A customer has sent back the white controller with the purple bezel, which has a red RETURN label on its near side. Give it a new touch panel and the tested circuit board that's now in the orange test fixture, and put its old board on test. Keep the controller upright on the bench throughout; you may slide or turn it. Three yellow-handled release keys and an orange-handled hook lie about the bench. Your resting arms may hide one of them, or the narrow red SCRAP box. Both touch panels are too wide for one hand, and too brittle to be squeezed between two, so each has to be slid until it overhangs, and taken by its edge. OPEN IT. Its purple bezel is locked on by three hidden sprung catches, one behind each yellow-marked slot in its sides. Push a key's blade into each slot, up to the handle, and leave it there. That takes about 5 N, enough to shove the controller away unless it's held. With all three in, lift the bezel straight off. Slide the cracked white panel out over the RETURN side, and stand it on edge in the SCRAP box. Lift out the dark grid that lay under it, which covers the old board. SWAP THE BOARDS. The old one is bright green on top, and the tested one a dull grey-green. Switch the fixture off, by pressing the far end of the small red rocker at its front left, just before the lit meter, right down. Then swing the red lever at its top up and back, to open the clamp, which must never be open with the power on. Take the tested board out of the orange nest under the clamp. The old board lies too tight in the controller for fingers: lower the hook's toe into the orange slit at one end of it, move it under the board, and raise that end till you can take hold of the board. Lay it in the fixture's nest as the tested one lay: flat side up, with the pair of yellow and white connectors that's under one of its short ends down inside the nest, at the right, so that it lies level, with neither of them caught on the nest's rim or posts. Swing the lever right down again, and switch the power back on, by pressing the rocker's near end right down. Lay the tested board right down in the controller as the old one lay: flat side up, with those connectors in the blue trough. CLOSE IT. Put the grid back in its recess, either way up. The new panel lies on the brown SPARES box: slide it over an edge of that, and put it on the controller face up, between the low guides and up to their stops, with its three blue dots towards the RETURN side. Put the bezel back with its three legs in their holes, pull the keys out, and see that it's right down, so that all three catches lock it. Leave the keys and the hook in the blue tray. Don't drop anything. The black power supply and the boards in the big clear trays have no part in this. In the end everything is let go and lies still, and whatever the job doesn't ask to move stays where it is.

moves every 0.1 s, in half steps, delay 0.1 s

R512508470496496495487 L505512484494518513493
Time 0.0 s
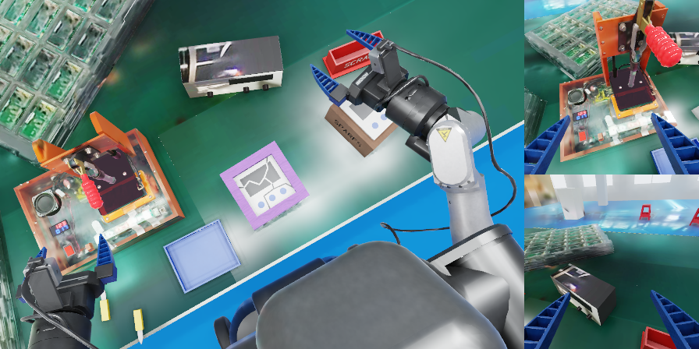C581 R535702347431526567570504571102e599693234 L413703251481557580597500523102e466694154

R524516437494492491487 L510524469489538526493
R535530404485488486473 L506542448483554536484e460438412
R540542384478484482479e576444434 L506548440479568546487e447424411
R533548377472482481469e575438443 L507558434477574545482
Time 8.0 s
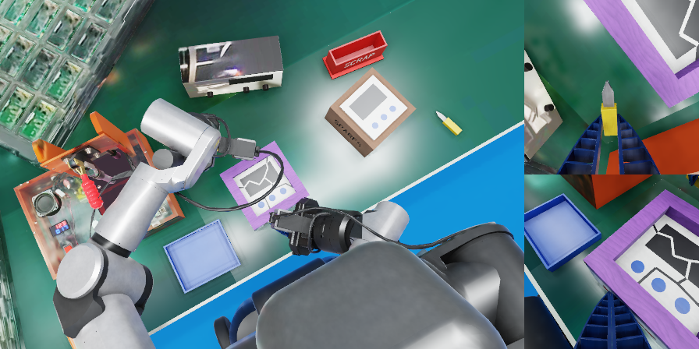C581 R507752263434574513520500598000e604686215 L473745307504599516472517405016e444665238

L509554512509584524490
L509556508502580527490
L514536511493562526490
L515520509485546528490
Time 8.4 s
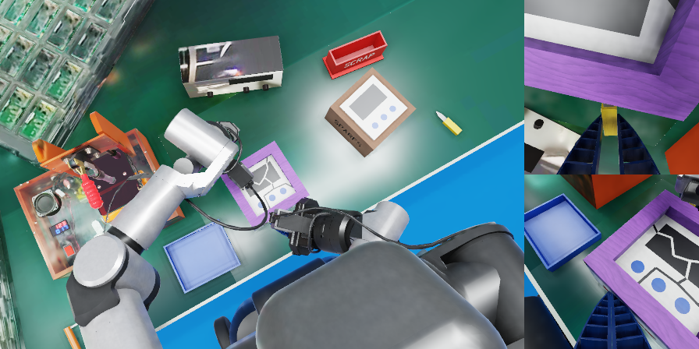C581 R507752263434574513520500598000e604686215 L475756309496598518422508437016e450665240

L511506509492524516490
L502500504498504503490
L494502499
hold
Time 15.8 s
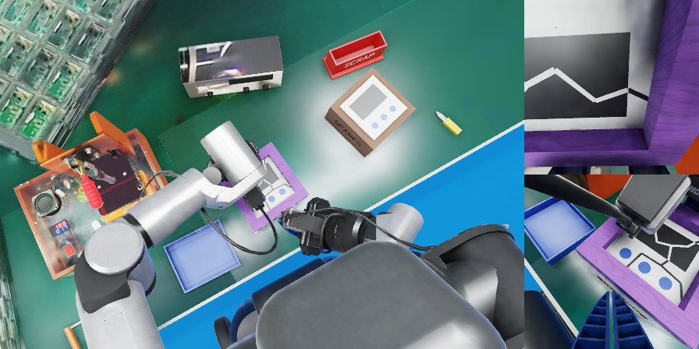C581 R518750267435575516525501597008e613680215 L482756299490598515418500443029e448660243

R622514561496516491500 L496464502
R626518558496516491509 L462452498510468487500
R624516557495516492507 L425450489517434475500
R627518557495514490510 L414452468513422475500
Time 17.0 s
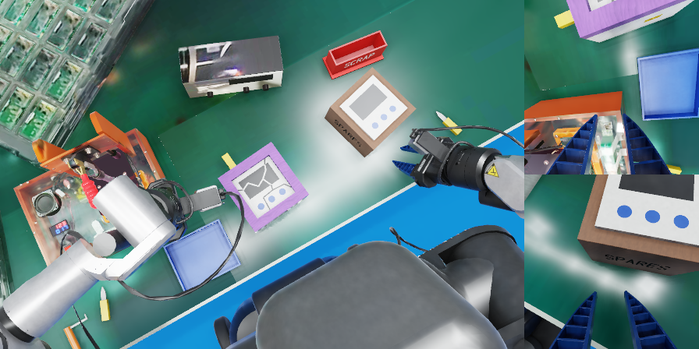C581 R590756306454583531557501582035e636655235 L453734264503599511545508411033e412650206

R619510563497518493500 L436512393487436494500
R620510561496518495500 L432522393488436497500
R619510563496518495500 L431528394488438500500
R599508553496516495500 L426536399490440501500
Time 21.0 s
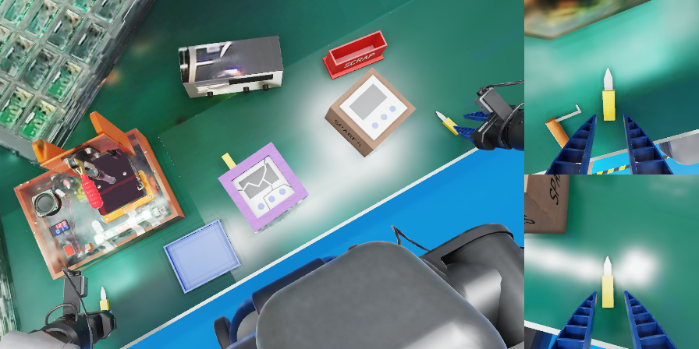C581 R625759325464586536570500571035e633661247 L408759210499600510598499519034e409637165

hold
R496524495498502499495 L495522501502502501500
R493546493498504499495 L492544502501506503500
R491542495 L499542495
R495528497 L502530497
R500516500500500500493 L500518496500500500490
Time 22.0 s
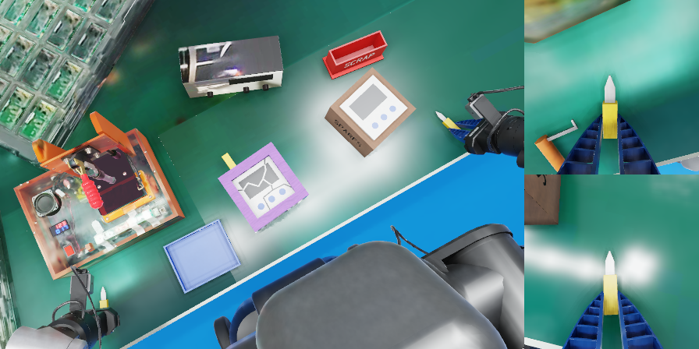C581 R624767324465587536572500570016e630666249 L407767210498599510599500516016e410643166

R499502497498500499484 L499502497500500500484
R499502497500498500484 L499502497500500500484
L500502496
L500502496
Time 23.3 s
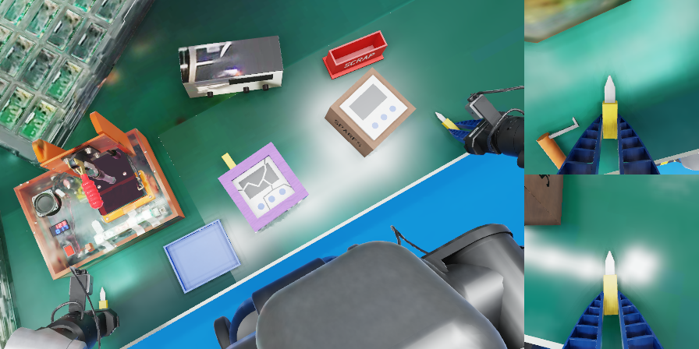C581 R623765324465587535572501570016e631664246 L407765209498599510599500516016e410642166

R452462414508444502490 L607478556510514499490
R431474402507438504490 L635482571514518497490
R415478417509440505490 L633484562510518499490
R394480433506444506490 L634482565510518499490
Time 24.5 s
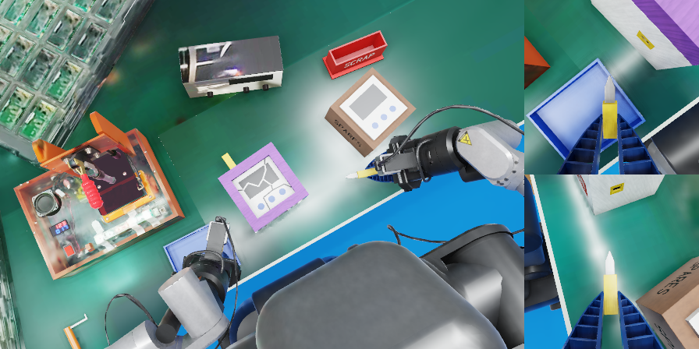C581 R558753292445583489473496596016e628665253 L480753246505595530599500483016e424680184

R366500516500450493490 L514498508
R393510533501458491490
R418520539500464488490
R458514526500482493490
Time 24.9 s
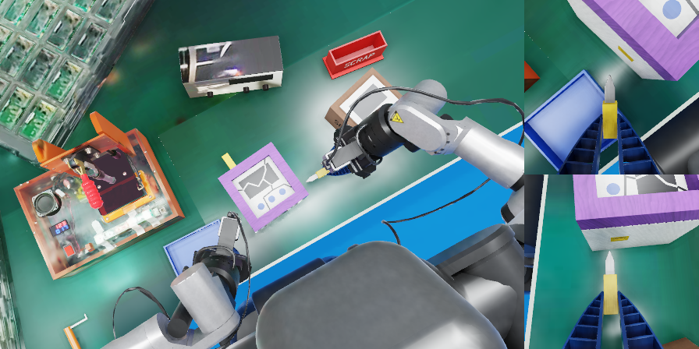C581 R538757297458586472445501583016e615673271 L482753247505595530598500483016e427682187

R481500512
hold
hold
hold
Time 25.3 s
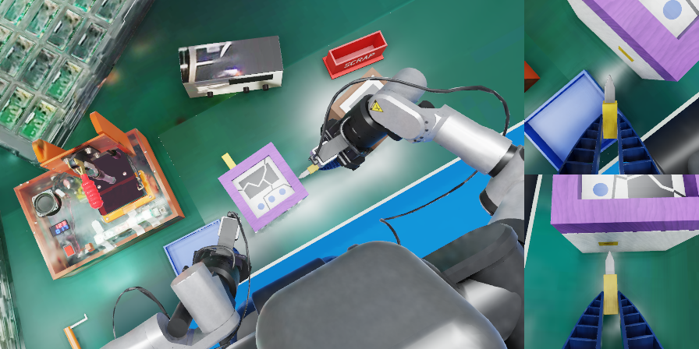C581 R535757298459587471443500582016e609674276 L481753247505595530598500483016e426681190

L494504510495524504490
L490508520489548507490
L478508536485568512490
L474510543482584515490
L476508544485572512490e492446598
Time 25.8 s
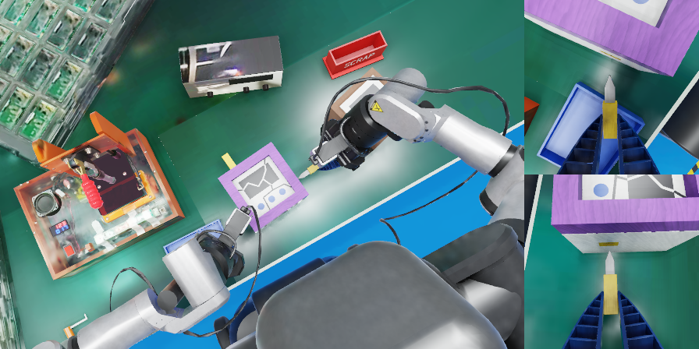C581 R535757298459586471443501582016e609674276 L479756252509599514577502437016e423675201

L482506538488556509490e501456583
L489502519493530507490
L496500510501506503490
hold
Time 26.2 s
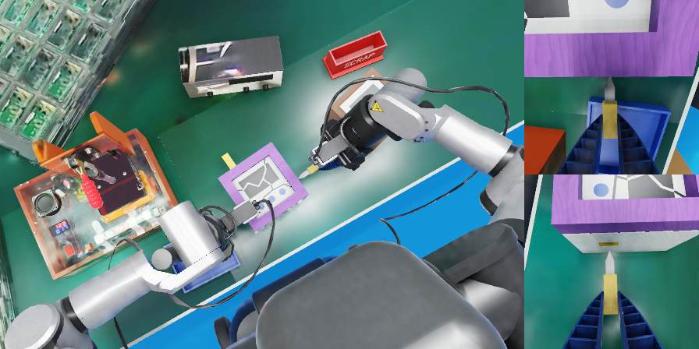C581 R535757298459586471443501582016e609674276 L476756257508599507560501420016e423669212

hold
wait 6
R498498496 L502500501
R495498492 L503500502
R497500493500498500490 L505500503
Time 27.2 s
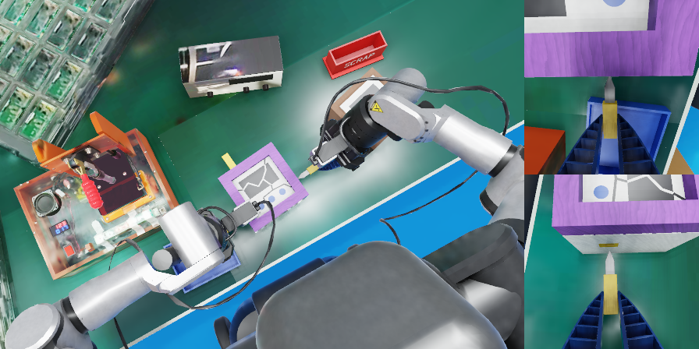C581 R535756297459586471443500582016e609674276 L477756257508599507559501420016e423668213

R496502495e504488509 L504500505e501484522
R493502496e503488511 L506500506e502480524
R495500497 L502498508
R491498495 L505498508
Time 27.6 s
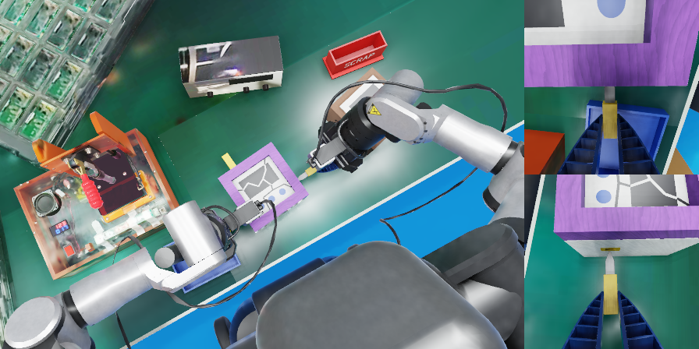C581 R534756296459586471442501582016e610673277 L478757257508599507559501419016e423667215

R495500497 L503498507
R493500496 L504500505
R491500495 L506500506e504486521
R488500493e500494507 L506498509e504484524
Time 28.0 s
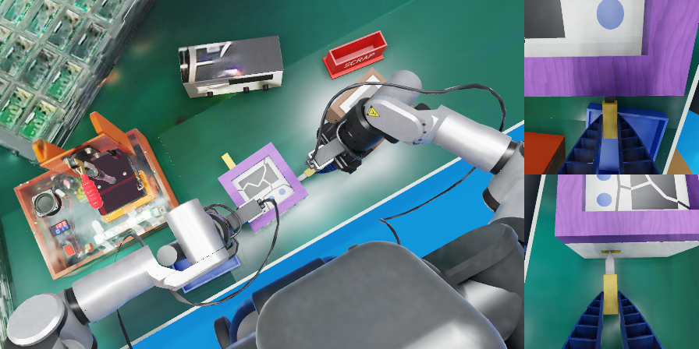C581 R533756296460587471442500582016e609673277 L479757258508599507560501420016e424667217

R486500492e499494509 L508498510
R491498492 L508498510
R495500497 L506498509
R491500495 L508498510
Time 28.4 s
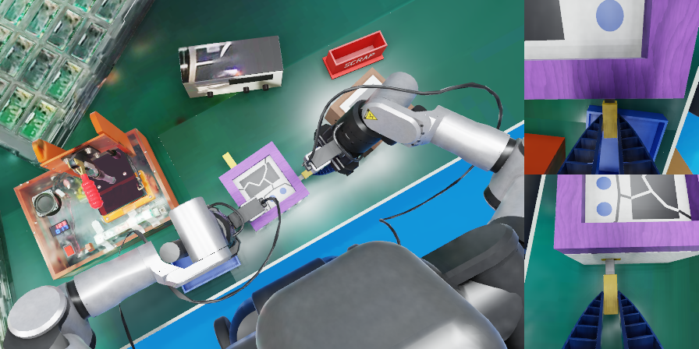C581 R532756295459587471443500582016e609672278 L480757258508599507559501419016e425665220

R490500494 L510498511e507490519
R489500491 L508498510e506488520
R491500492 L505498508
R491500492 L507498507
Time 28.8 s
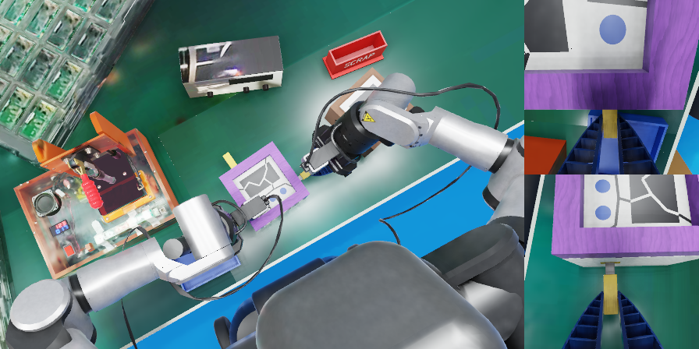C581 R530756294459587471443500582016e609673278 L481756260507599507559501420016e426664222

R490498494 L510500506
R489498491 L510500506
R487500490 L510498506
R488500493 L507498504e505490515
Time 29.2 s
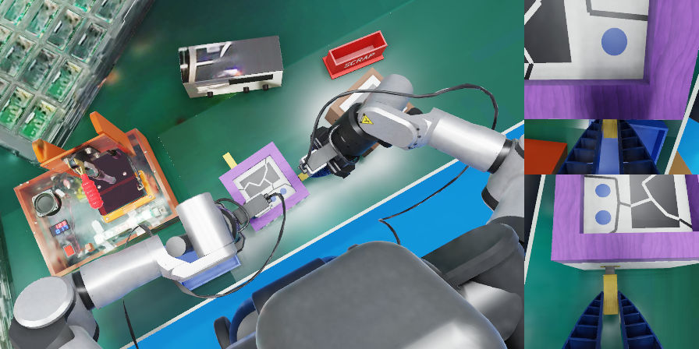C581 R529756293459587471443500582016e608673278 L483757261507599507559501420016e426664223

R490500494 L509498505e505488515
R490500494 L507500507
R490500494 L509500508
R488500493e499496506 L509498508
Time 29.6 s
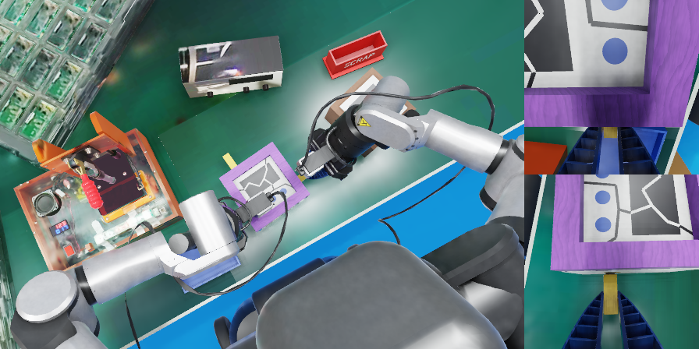C581 R528756292459587471442500582016e608673278 L484757262508599507559501419016e427663225

R491500495e500496504 L507498507
R490498494 L509498508
R486498492 L509498508
R486498489 L509498508
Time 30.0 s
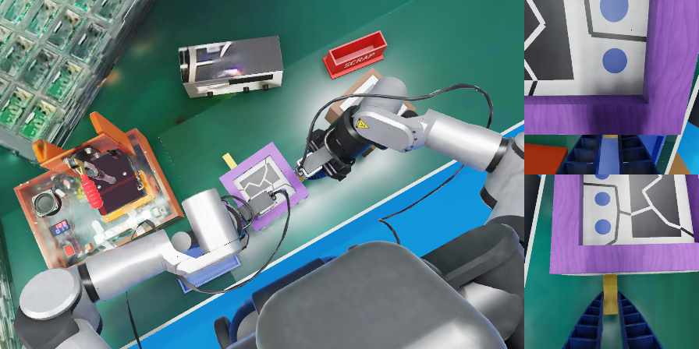C581 R527757292460587471443501582016e608673279 L485757262508599507559501419016e428663226

R484498488 L509498508
R486498489 L507498507e508490514
R500500500500500500490 L500500500
L500500500500500500490
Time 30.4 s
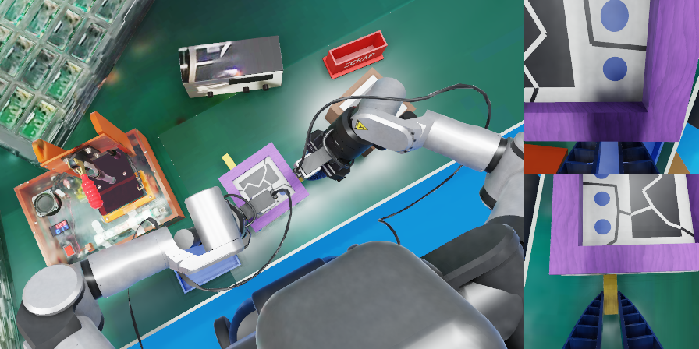C581 R527757292460587472443500582016e608673279 L485757263507600507559501420016e429663227

hold
hold
hold
hold
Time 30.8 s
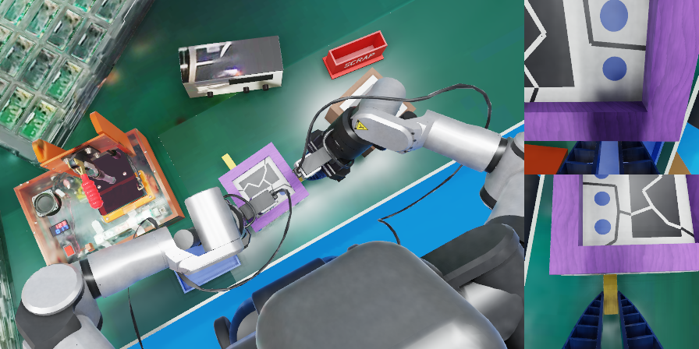C581 R527757292460587472443500582016e609673278 L485757263507600506559501420016e429662228

R502500497500510500490 L494500513500510500490
R506500494500520500490 L488500528500520500490
R509500489500532500490 L480500549502532501490
R511500486500542500490 L474500569504538500490
R500500500500500500490 L500500500500500500490
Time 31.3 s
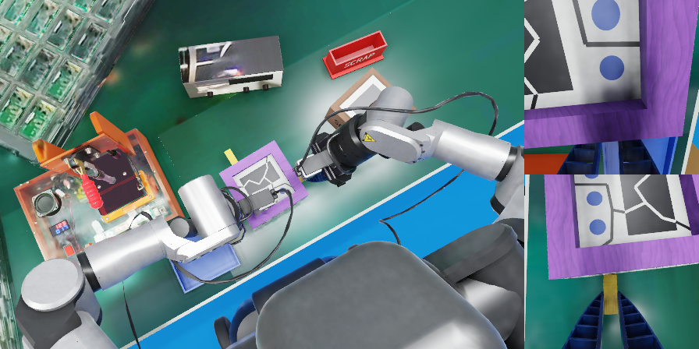C581 R528757290455587481463501593016e612673275 L483756267507600504545500411016e430660230

R500500500500500500490 L500500500500500500490
R500500507501514498490 L494500513
L497498505
hold
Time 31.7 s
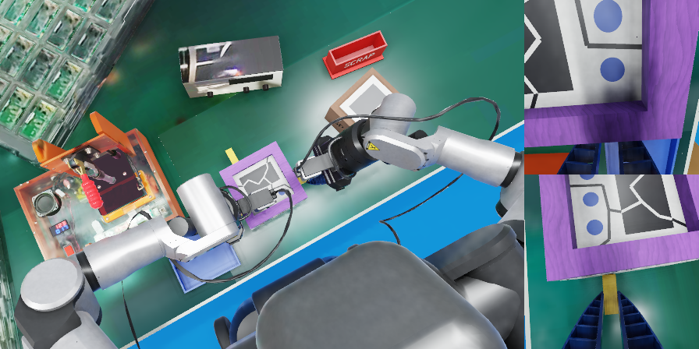C581 R528757290455587481463501593016e614673273 L483757266507600503545499411016e430660230

hold
L499498506
L496498510
R503500502500504500490 L495498516500504500490
R504500500 L494498522503506499490
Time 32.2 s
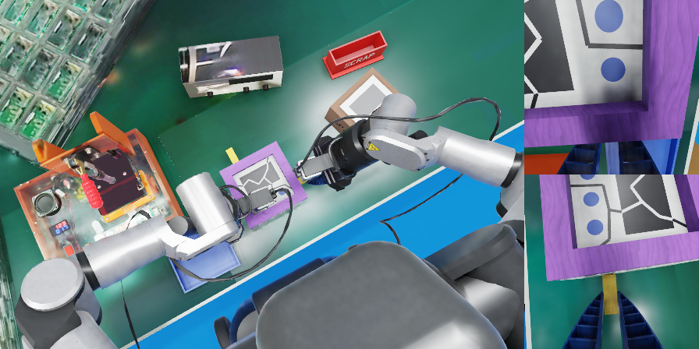C581 R529757290455587481464501593016e614673273 L483757267508600502543499410016e430660230

L493498519
R503500499502504501490 L494498517502504501490
R503500499502506501490 L493498519502506501490
L494498517502506501490
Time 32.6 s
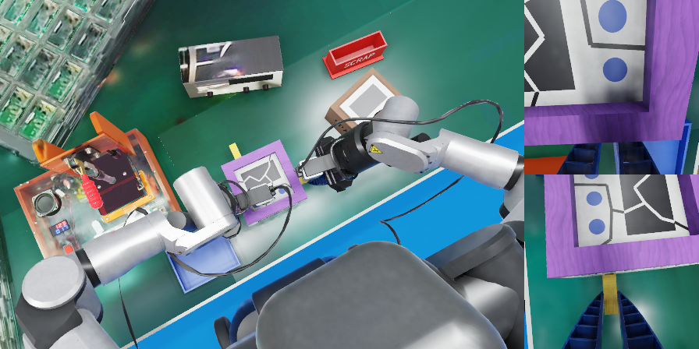C581 R529757290454587483467500594016e615672272 L482757270508600503539500408016e430659231

R503500499500504500490 L495498516503504499490
L496498514
R500500500500502500490 L494498513500504500490
R500500500500504500490 L494498513500506500490
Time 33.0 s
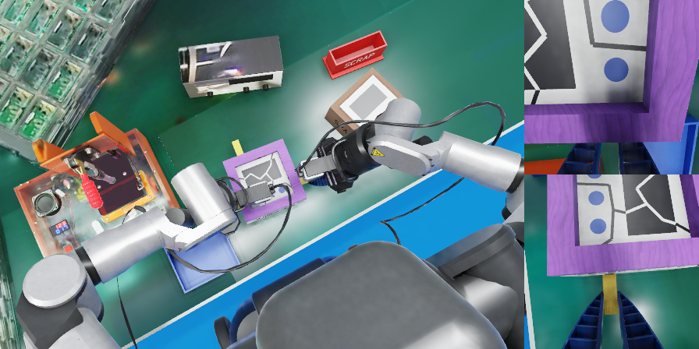C581 R529757290454587484469501595016e616672271 L482757271509600503536499407016e431659231

L495498516502504501490
R500500500500504500490 L496498514503504499490
R501500498 L495498516503506499490
R501500498502504501490 L495498516
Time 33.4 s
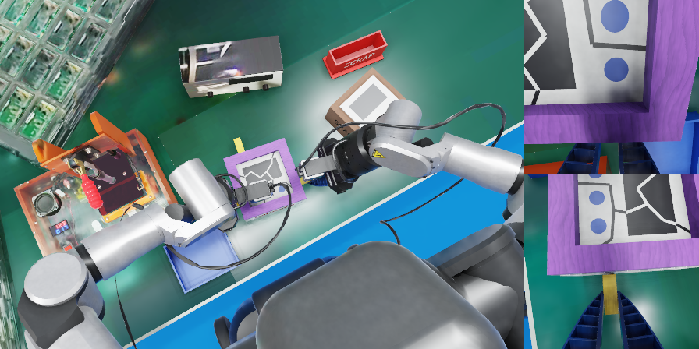C581 R530756289454587485471501596016e616672270 L481757273509600503532500405016e431659232

R500500500500506500490 L495498516502504501490
L495498516503506499490
R501500498500504500490 L496498514503506499490
R501502498502506501490 L495498516503506499490
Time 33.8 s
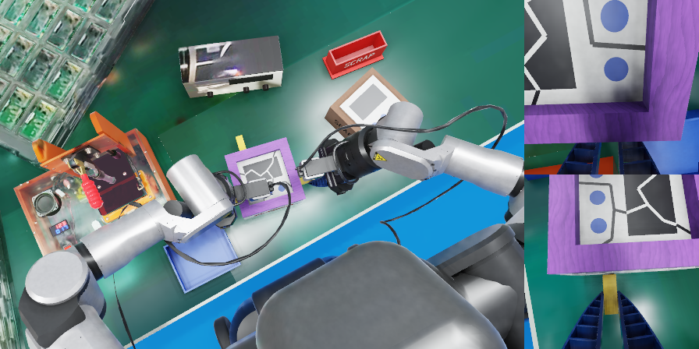C581 R530756289453587487475501597016e617672269 L481757275509600503528500404016e432658233

L497498512
L498498508
L498498508
L499498506
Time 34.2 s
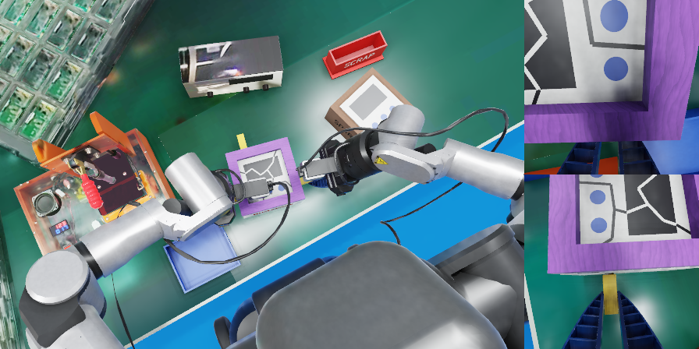C581 R530757289452587489476500597016e618672268 L480757276509599503526501404016e432658233

L499498506
L499498506
L499498506
L499498506
L499498506
L499498506
L500498504
L498498503
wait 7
R498500499
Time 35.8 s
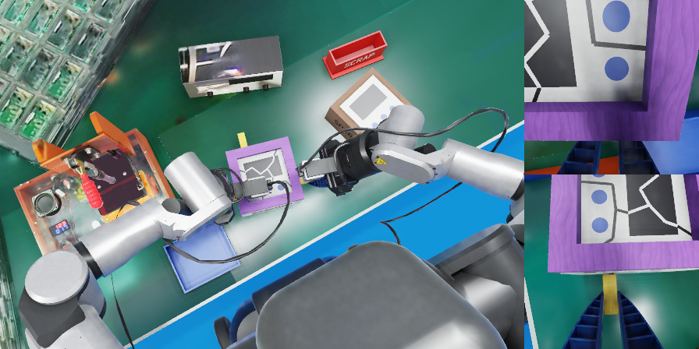C581 R530757289452587489476500597016e617672268 L480756277509599504527501404016e432658233

R494500499
R496500500
hold
R497498501500500500514 L503500499500500500515
R497498501500500500514 L503500499500500500515
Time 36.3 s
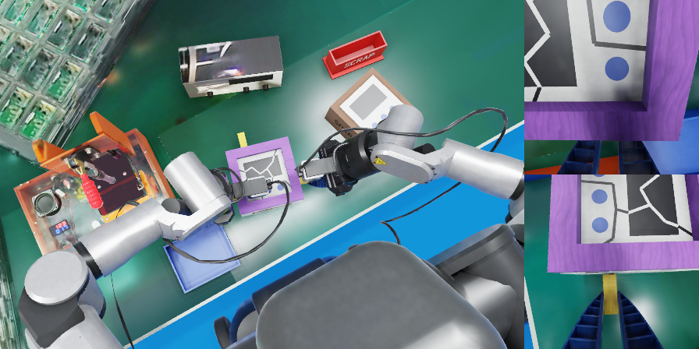C581 R530757289453587488476500597018e617673268 L480756277509599504527501404018e432658233

R497498501500500500511 L501500498499500502511
R496498502 L500502496
R496478502 L500484496
R495460504 L499468495
